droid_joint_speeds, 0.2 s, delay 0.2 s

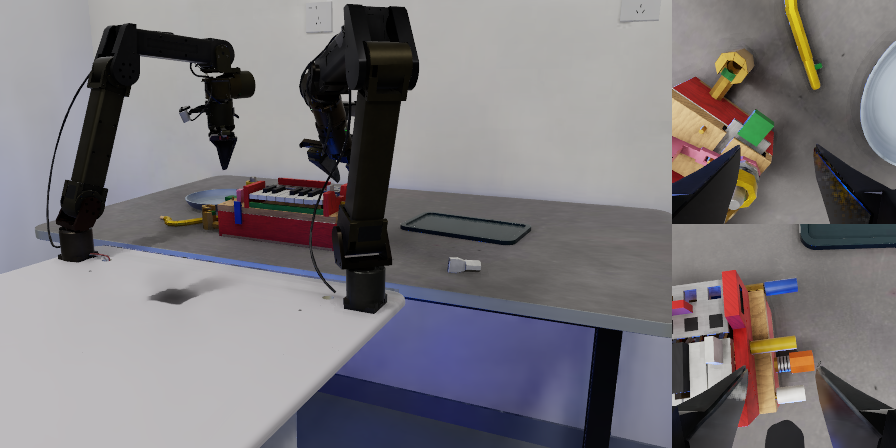R joints 42 73 59 -48 22 44, 274 -155 148, 54 -1 -84, -14 -99 -8, 44. L joints -17 109 104 -82 -1 -147, 351 192 150, 1 0 -100, 78 62 1, 48. Camera -817 -631 371, 88 40 -26, 41 -91 -1

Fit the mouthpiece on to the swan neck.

[-0.35, -0.19, -0.08, -0.23, -0.03, 0.15, 0.48, -0.08, 0.05, 0.08, -0.02, 0.00, -0.16, 0.44]
